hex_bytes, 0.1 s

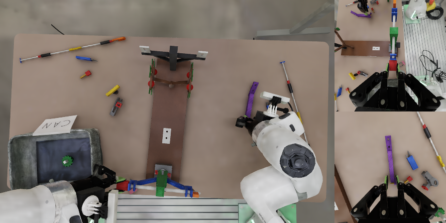R 276 804 -12, 5 97 24, 98 -1 -19, 31. L -148 632 -192, 50 87 -6, -11 -1 -99, 26. Camera 852, -2 100 2, 100 2 0

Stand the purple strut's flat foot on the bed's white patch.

7FE80786A800800800A56800800800800800800FE4
